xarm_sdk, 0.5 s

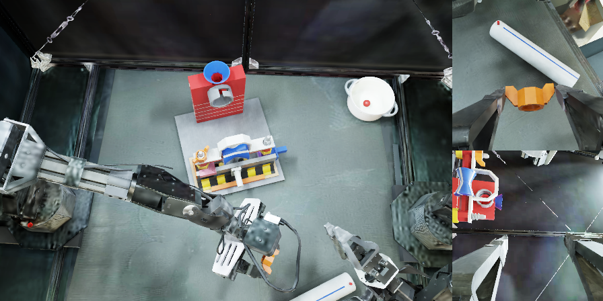R -59 -174 221, 59 79 17, -27 -1 96, 55. L -114 -57 179, -35 -68 -64, -92 38 10, 49. Camera -180 24 943, 36 2 -93, 5 -100 0
right.set_servo_cartesian([-59.0, -173.6, 221.4, 79.8, 11.7, 141.4])
right.set_gripper_position(776)
left.set_servo_cartesian([-113.9, -56.9, 178.7, 171.4, -49.5, -105.9])
left.set_gripper_position(694)

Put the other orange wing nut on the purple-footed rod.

right.set_servo_cartesian([-68.0, -162.8, 222.9, 76.2, 33.4, 136.8])
right.set_gripper_position(773)
left.set_servo_cartesian([-113.7, -57.0, 179.3, 171.6, -49.6, -106.1])
left.set_gripper_position(102)
